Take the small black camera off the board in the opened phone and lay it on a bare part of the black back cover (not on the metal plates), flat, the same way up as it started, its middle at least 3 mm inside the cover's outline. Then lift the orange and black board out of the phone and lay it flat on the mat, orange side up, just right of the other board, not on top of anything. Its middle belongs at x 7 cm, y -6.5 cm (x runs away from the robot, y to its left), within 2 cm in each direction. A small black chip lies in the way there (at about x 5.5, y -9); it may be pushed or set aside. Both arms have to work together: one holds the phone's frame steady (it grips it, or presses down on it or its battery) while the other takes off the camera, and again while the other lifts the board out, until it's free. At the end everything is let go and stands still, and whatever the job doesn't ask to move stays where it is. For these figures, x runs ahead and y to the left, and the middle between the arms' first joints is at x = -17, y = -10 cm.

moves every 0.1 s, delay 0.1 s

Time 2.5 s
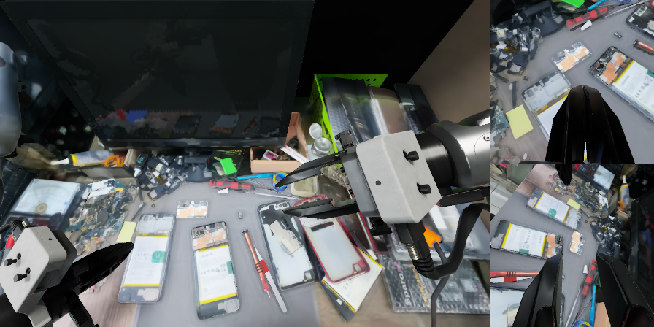C559 R510554268416554495471462588025e580541238 L460582261552558562578497438000e436551188

R483514500511484488500 L518510494502506500500
R484515501512484488500 L518509493502506499500e501497498
R483515502512484488500 L517509493503506498500
R483516503513484488500 L517509492502505499500
R484516502513484488500 L517509491502505499500
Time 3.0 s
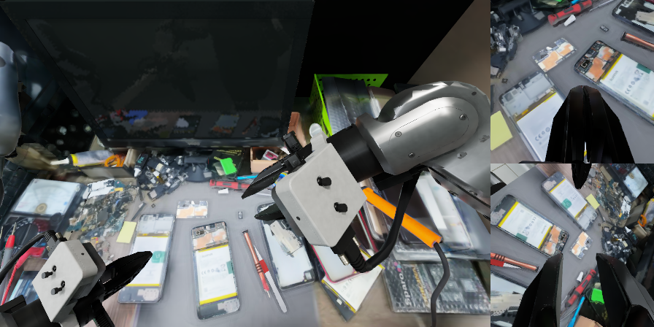C559 R501560267428568485444456570025e572544252 L466587258556557560574498433000e436548187

R484517502513484488500 L518508491502506499500
R484518502513484488500 L518508490502506498500e500497499
R484519503513484488500 L517509490501506498500e498495500
R485520504513484488500 L518508489501505498500
R485520504513484487500e475488517 L518507490502505498500
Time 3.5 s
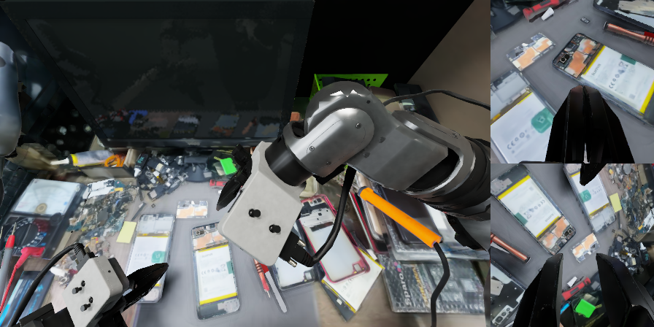C559 R494568267445582481422458545025e561544262 L471592255560556557569499428000e437548186

R485521503513484487500e474486516 L518507489501505498500
R485523503513484487500 L517507489501505498500
R485526502511483487500 L517506489502505498500
R485526504512483487500 L517505489502505498500e499499500
R486527505512484487500 L518505489502505498500e499498501
